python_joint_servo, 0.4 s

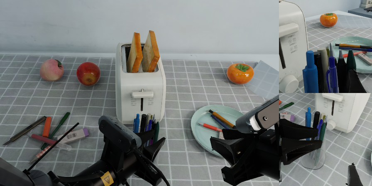R joints 35 57 -29 -17 8 16, 260 -130 195, 71 44 -55, 53 -84 2, 25. L joints -43 110 -32 2 -66 -5, 317 -18 120, 69 -70 -15, -71 -70 3, 24. Camera 16 29 525, 74 -3 -67, -1 -100 3
right.servo_j([0.606, 1.003, -0.500, -0.299, 0.135, 0.283])
right.gripper.move(0.025)
left.servo_j([-0.751, 1.926, -0.565, 0.043, -1.151, -0.081])
left.gripper.move(0.024)

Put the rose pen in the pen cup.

right.gripper.move(0.026)
left.servo_j([-0.739, 1.669, -0.507, 0.053, -0.868, -0.070])
